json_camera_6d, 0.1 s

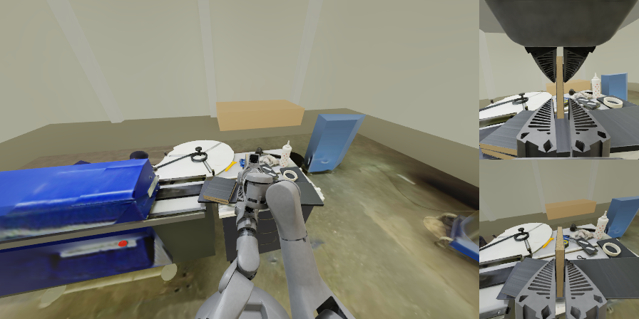R 39 69 695, -3 -2 100, 100 9 3, 21. L 34 136 706, 3 -55 83, 99 10 3, 38. Base. Camera 682, 1 -82 -57
{"right": {"position": [0.039, 0.069, 0.695], "rotation": [0.092, -0.996, -0.020, 0.995, 0.092, 0.032], "gripper": 0.021}, "left": {"position": [0.034, 0.136, 0.706], "rotation": [0.101, -0.827, -0.552, 0.994, 0.100, 0.033], "gripper": 0.038}, "base": [0.000, 0.000, 0.000]}

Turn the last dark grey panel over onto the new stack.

{"right": {"position": [0.039, 0.069, 0.695], "rotation": [0.094, -0.995, -0.020, 0.995, 0.093, 0.031], "gripper": 0.000}, "left": {"position": [0.034, 0.129, 0.715], "rotation": [0.099, -0.828, -0.552, 0.995, 0.097, 0.032], "gripper": 0.000}, "base": [0.000, 0.000, 0.000]}
